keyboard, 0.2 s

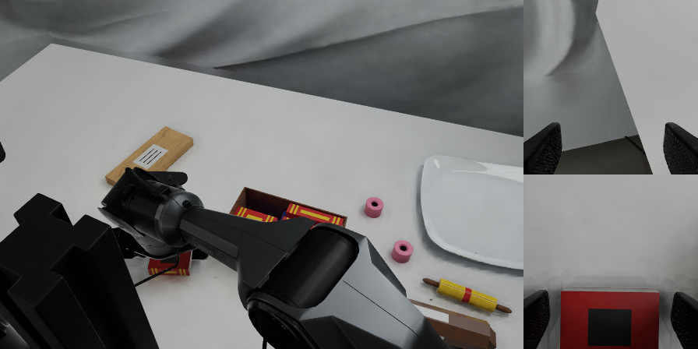R -144 593 411, 1 94 34, 100 0 -2, 83. L -478 443 525, -32 39 86, 17 92 -35, 69. Camera 616, 0 72 70, 100 0 0

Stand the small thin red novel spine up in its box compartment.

R> d1 f1 x5
